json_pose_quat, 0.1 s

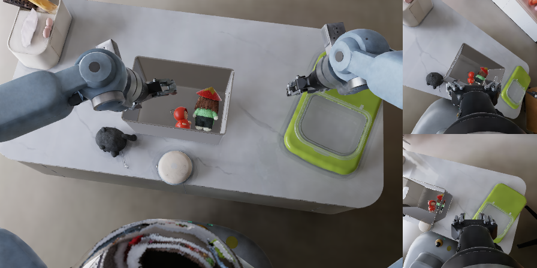R 515 -216 198, 16 13 -98, 31 -95 -8, 55. L 446 139 193, 26 -21 -94, 39 -87 30, 98. Camera 98 -18 1078, 29 4 -96, 14 -99 0
{"right": {"position": [0.515, -0.216, 0.198], "rotation": [0.054, -0.983, -0.151, -0.089], "gripper": 0.055}, "left": {"position": [0.446, 0.139, 0.193], "rotation": [0.133, 0.962, 0.215, 0.106], "gripper": 0.098}}

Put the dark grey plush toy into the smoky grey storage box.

{"right": {"gripper": 0.056}, "left": {"position": [0.430, 0.166, 0.195], "rotation": [0.131, 0.949, 0.269, 0.103]}}
